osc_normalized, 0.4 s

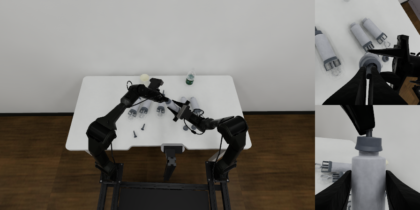R 345 -46 192, 65 75 -9, 74 -60 30, 43. L 348 -2 261, 24 -63 -74, -55 -72 43, 6. Camera -164 45 1079, 50 -1 -87, -1 -100 0

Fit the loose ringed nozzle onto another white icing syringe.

[0.000, 0.000, 0.000, 0.000, 0.000, 0.000, 0.37, -0.011, -0.011, 0.006, -0.003, 0.008, 0.000, 1.00]
